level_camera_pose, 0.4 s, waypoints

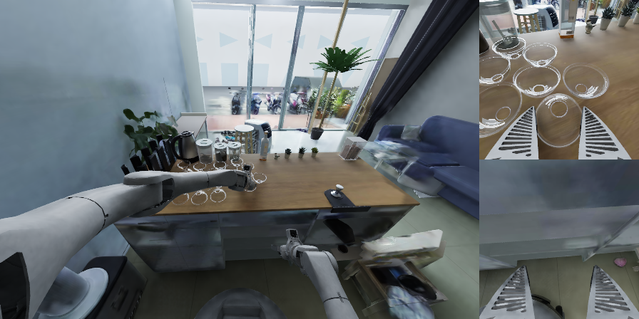R 261 850 382, 2 87 50, 100 0 -4, 119. L 71 636 672, 22 71 67, 95 0 -31, 85. Base. Camera 657, 1 55 84, 100 -1 0
R565712345502587550600500496119 L518659418522571567595500469085 B500500500

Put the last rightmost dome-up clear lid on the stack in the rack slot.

L517659418521571567595500470086
